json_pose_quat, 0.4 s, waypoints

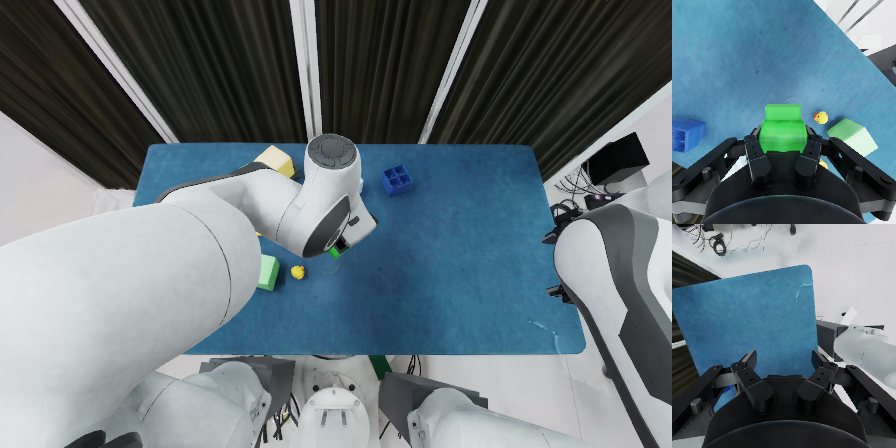R 301 -339 287, 0 0 -100, -100 4 0, 85. L 366 55 137, -2 0 -100, -71 71 2, 60. Camera 114 21 851, 37 4 -93, 12 -99 0
{"right": {"position": [0.301, -0.339, 0.287], "rotation": [0.000, 0.694, -0.720, 0.000], "gripper": 0.085}, "left": {"position": [0.366, 0.055, 0.137], "rotation": [0.012, 0.382, -0.924, -0.003], "gripper": 0.060}}

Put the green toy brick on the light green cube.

{"left": {"position": [0.304, 0.198, 0.145], "rotation": [0.003, 0.383, -0.924, -0.001], "gripper": 0.020}}
